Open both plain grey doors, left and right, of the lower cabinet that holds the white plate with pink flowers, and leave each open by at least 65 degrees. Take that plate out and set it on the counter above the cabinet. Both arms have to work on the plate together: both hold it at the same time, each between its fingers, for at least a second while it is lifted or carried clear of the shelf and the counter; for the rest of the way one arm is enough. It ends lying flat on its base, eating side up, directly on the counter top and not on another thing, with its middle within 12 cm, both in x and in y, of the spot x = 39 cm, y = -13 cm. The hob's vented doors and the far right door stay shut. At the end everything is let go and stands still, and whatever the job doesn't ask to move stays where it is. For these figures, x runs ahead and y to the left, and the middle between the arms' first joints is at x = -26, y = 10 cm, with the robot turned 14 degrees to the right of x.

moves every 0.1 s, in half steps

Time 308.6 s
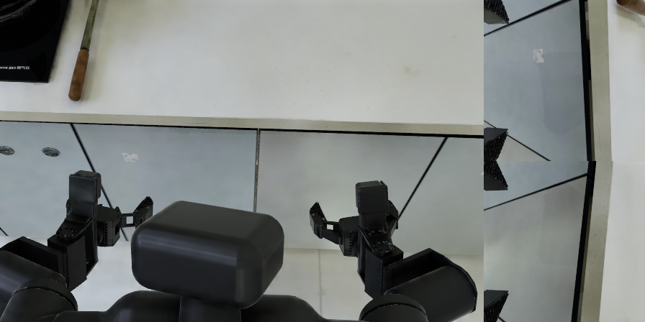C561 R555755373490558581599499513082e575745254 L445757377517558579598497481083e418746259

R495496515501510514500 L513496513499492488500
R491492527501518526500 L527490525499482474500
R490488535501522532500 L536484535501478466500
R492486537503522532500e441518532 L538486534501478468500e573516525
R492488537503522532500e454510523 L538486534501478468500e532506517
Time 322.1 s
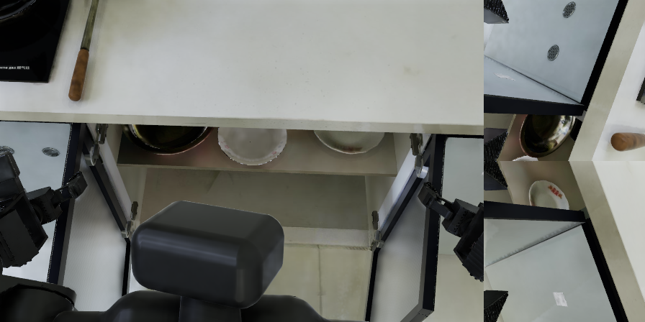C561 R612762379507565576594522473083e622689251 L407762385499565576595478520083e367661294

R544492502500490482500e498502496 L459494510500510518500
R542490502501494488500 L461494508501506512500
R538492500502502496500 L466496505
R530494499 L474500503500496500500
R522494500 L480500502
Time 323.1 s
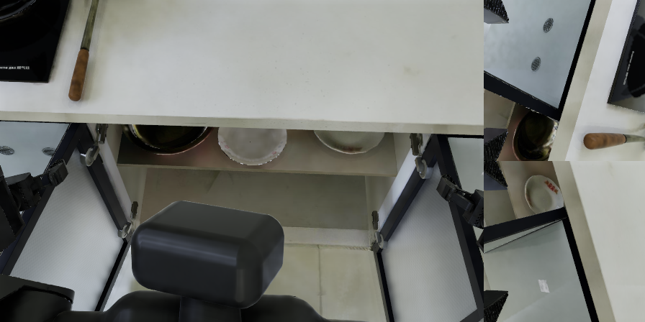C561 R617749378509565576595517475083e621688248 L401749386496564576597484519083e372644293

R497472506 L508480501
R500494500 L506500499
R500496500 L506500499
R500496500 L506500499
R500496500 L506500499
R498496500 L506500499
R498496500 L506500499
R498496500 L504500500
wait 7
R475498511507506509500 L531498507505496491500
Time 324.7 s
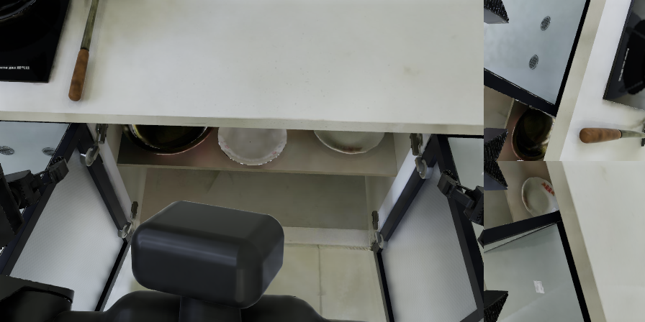C561 R617747379509563577595518474083e621689248 L402747387496564577597483519083e372644292

R450498521514510521500 L560496514510490481500
R449504515512506519500 L555500510508494481500
R451506513512508519500 L553500511508492481500
R442502520514510523500 L560496514510488479500
R443504516510506519500 L561498510508492481500
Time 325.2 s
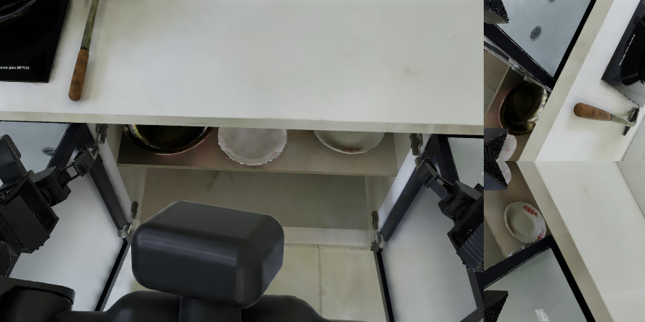C561 R605746384506554584588537470083e621693249 L417747390500558582591466524083e367661293

R443504516512506519500 L558498512508492481500
R440502520517510524500 L564498516510490477500
R443508514512506521500 L556498514510492479500
R441510514510506519500e498532522 L554502513508490481500
R436508521510508523500e499538534 L562504514508488479500
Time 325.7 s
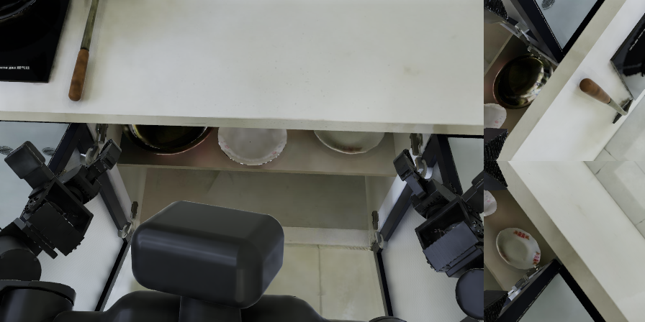C561 R592746389504544590577555469083e620699253 L432746393503551586582449527083e366688292

R436508519510506523500 L560504514506490477500
R437512516508506521500 L558508516506492477500
R431520517506508523500 L564514516506490477500
R425522518506506523500 L569520511502490478500
R427526517504506524493 L567524511500492478493
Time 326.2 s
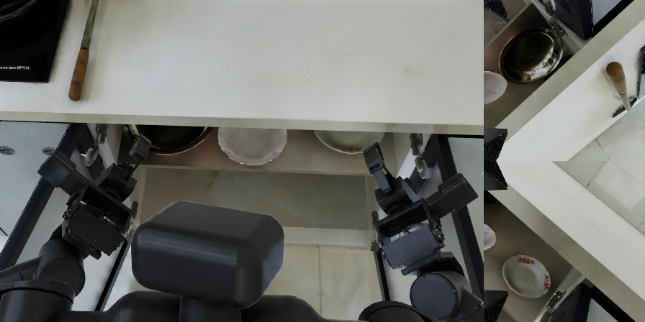C561 R576749394502538593563571470083e617712261 L448749396505546589568433531083e377718290

R431530515500506524493 L565526511500492478493
R429530517500506524494 L567532509498492478494
R453522511501504514500e452560505 L545522505496494484500
R453528509497502514494e454552503 L543528506495496486494
R447534509494502517495 L549534509494494482495
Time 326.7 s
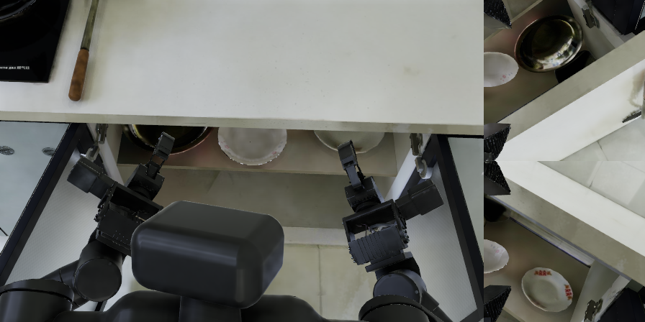C561 R562755397500538593549581467075e605729263 L461755399507547588554424536075e391734291

R435540511494502521500 L563542506492496481500e572554493
R457528508497502512500 L541528504495496486500e549536491
R458534506495500513493 L535534505495496488493
R451540509493500515494 L541542508492496485494
R439548510490500519495 L557552506490498483495
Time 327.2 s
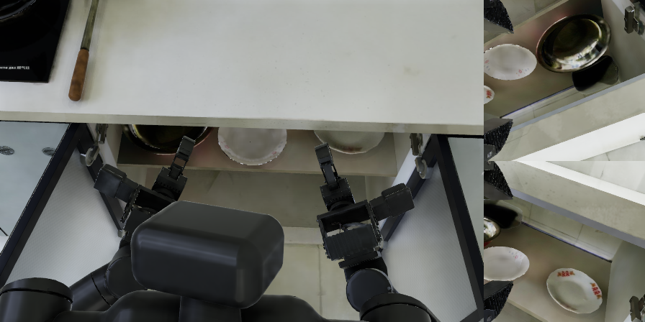C561 R549763399495541591537585463067e594739266 L473763400512550586542419541067e404743290

R458534506493500513500 L537534504493498489500
R465538510493500509492e463522510 L533538507493500491493
R457548516491498511493 L537546512491500489493
R447556517489496513494 L546558513489500487494
R467538511493498509500 L531538509493502491500e534514497
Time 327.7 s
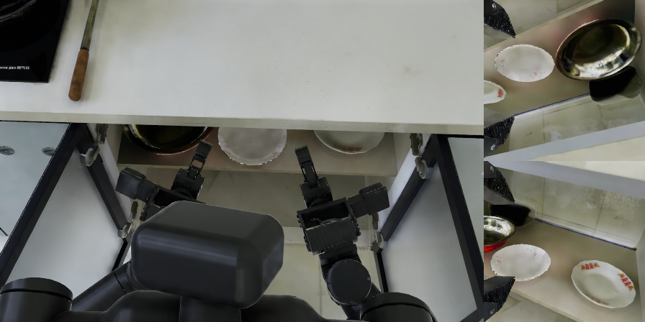C561 R538773403490547588528586458059e585745271 L483773403517554583534418546059e413747291

R471542515492498505492 L524544514493504495492e526510499
R468554523491496507493 L522556522491502493493
R462566526489494507494 L529566523489504493494
R478544516492496503500 L520540516493502495500
R484544520492494501492 L510542521494504499492
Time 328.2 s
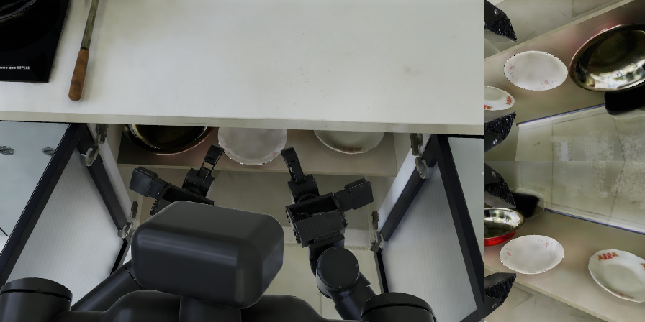C561 R531784408484552584526584453052e580747277 L489785407523558579531419550052e419749293

R483556528490490501492 L511554529494508499492
R483568534488490501494e480504542 L510566535492508501494
R490546521492494501500e483504528 L504544524494504501500
R496546522492494499492 L504542524494506501492
R497558532490490497492 L503554532494510501493
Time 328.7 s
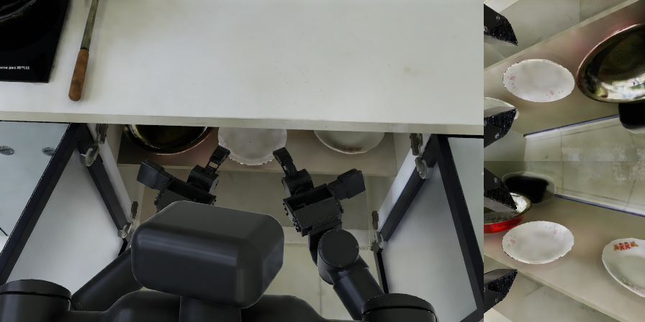C561 R528797414478558578530580448043e577748286 L492798414528561574535422552042e421748300

R495564535490490497494 L500560536492510503494
R496546524492494497500 L499540528494506503500
R496540519494494499492 L502532522496506500492
R494536517494494499493 L504534518496506500493
R497536514494494499494 L500534516496504502494
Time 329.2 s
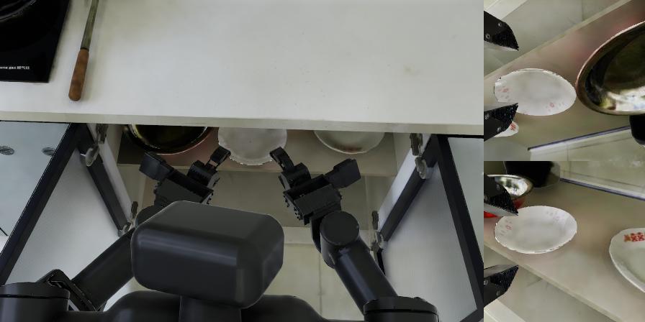C561 R527807421474563573534577446033e575746296 L492808420532565569539424553033e423746307

R495528513494494499500 L503526514496504500500
R499524510 L503522510
R499518508 L501518508498504500500
R496518504496498500500 L503516506
R496518504 L501514506498502502500
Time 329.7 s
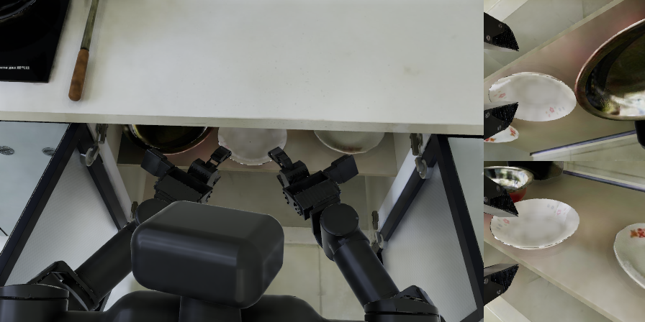C561 R526812423472565570536575444032e574745301 L492812423534566567541425552032e425745311

R499516506498496500500 L503514506e498492518
R496516504e506492519 L503514506498502500500e498490520
R500512502498498498500 L500512504
R504508500 L496508500
R504506498 L500504498
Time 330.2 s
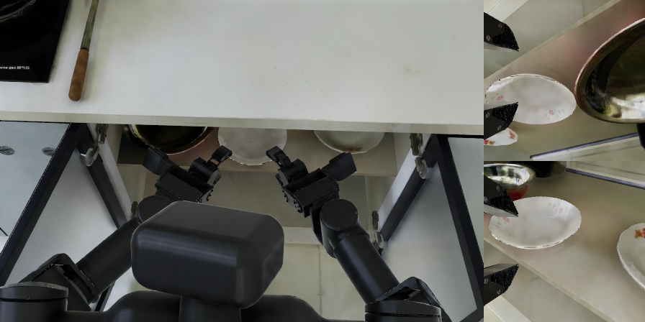C561 R525814424471566569537575445032e574744304 L493814424534566567541426553032e425744313

R504506498 L500504498
R504506498 L500504498
R504504498 L500504498
R504504498 L500504498
R504504498
R504504498
R504504498
R504504498
hold
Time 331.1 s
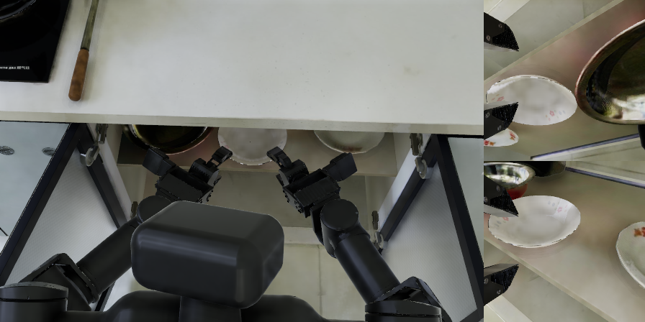C561 R526814424471566569537574444032e574744304 L493814424534567567542426553032e426744314

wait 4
R495514515 L510512515500498502500
R493526531 L519522532500496502500
R486532540 L530526541502494502500
R488532541 L529528545502492502500
R490532537 L524530540500494502500
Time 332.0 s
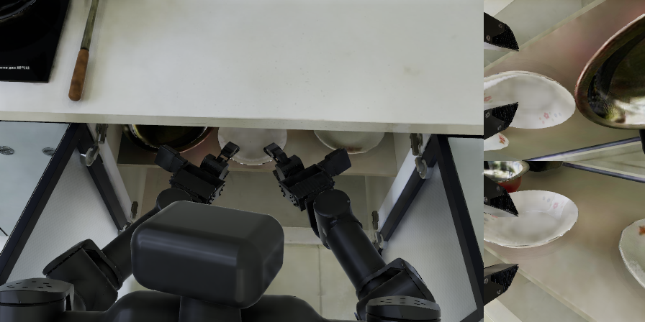C561 R524821432471566569537574444032e567741313 L498821432530566568540426554032e438741321

R490530535 L518526536
R490526525 L511520525
R493520515 L508516517
R497514508498500500491 L505510510500500502492
R496508504500500500491 L505506506500500502492
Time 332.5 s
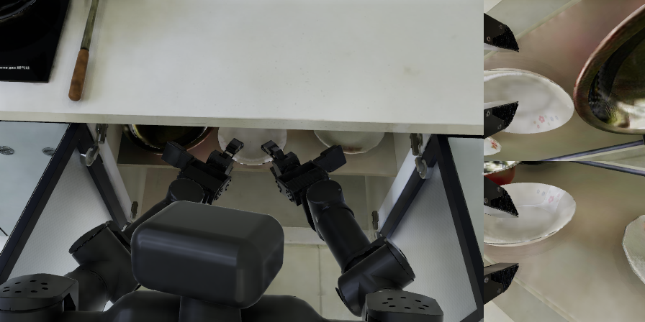C561 R523826436471567569537574444028e560737322 L500825436529567569540426555028e448736328

R494502505500500500470 L504502502500500500470
R496500500500500500474e505494506 L502502500500500500474
R496496502500500500483e507496505 L500500500500500500483
R496496502502498498495 L502498502500500500494
R496496502502498500495 L500496502502500500494
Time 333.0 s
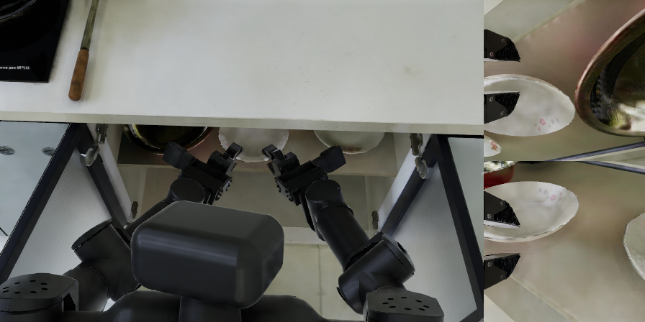C561 R523827436472567569537574443006e560736323 L500826436529567568540427555007e449735328

R496496502502498500495 L500496502502500500494
R496490500 L500490502
R496484500 L502484502
R495468494 L502470496
R495456488 L501456490e440514486
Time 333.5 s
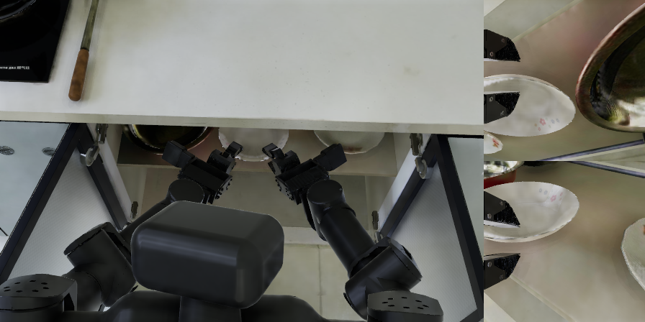C561 R523823435472567568538573444006e563738320 L500822435529567568540427555007e445737327

R493466495 L499466494e457506494
R494486499 L500486498
R498496500 L502496502
R498496500 L502496502
R498496502 L502496502
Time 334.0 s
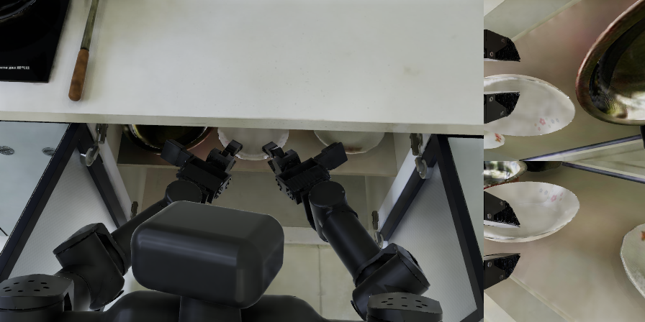C561 R523820435471567569537574444006e567739317 L500820435529567569540426555007e439738325

R496496502 L502496502
R496496502 L502496502
R496496502 L500496502
R496496502 L500496502
R498496502 L502496502
R498496502 L502496502
R498498502
hold
R497492472 L501494474
R496488442502502500495 L500490444502502500494
R495496452 L501498454
R495498450 L499498450
R496488440504502500495 L500488442504502500494
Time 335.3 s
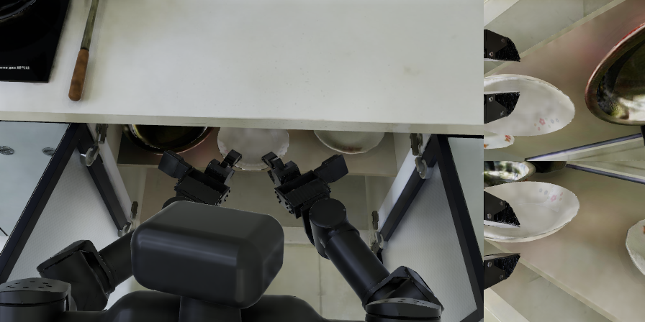C561 R522818425472566570537575445006e572743306 L499817425529566570540426553007e432742318

R494490426 L501492428
R496494422502502502495 L500496424502504500494
R496488424 L501490428
R496490424502502500495 L500490426502504500494
R494486426 L498488426502504500494
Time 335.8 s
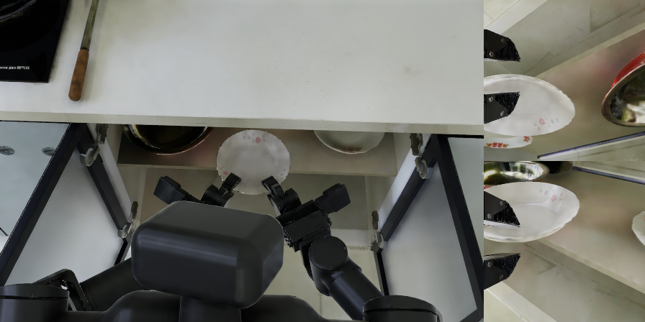C561 R522815406474564572536576446006e579746289 L499815407531564570541424551007e422746306

R494484424504502500495 L498486426504504500494
R496484426 L501486428
R496480426502502500495 L501482428502502500494
R497472428502502500495e513494430 L501474430502502498494
R497472430504502502495e509492433 L501472432504502498494
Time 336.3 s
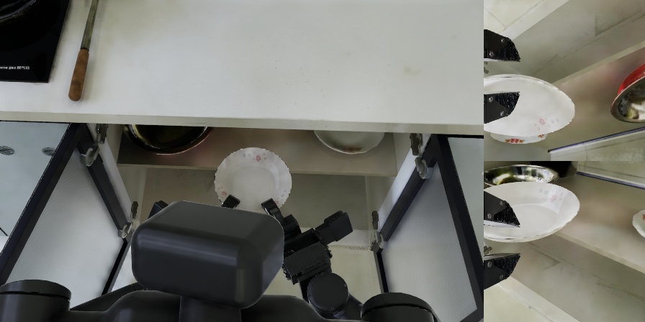C561 R521810389476562575535577447006e584745273 L498809390532562572542423548007e414746295

R496458424 L500458426504504500494
R497442416504502500495 L502444417504504500494
R498426422506502499495 L502426423506502499494e472494441
R499422428504502502495 L503422429506502499494e478494442
R498410444506500501495 L502412443506502497494
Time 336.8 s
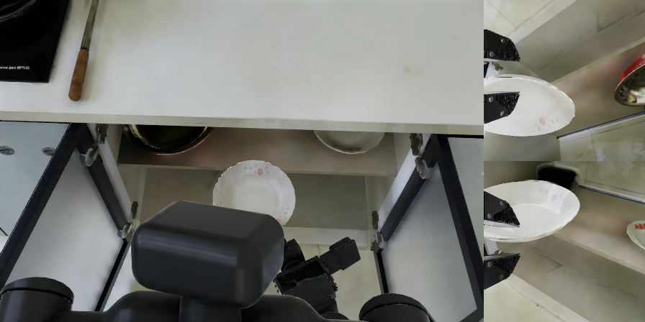C561 R521794371477559577535579450006e590740258 L498793372533558574543421543007e407745283

R499404452508500501495e514472444 L503406451508502497494
R500402462510500499495e509476449 L502402464510502497494
R501402470510502499495 L503404470510500497494
R500398482510500501495 L504400481512500499494e497498474
R501398486512500501495 L503398486512500499494e502500476
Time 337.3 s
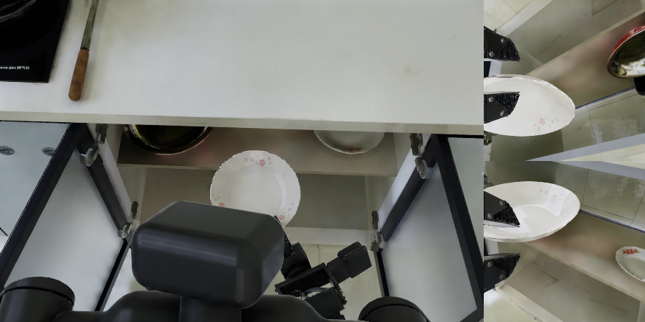C561 R521769364477552582536583457006e593734249 L498769365534552579542417536007e403743279

R499396494514500501495 L501398494512500497494
R500398500512500501495 L502398500514500497494
R501396512512500499495e494504501 L505398512514500497494
R504394520512500499495e491512511 L506396519512500497494
R506396538510500501495 L508396537510500499494e535518529
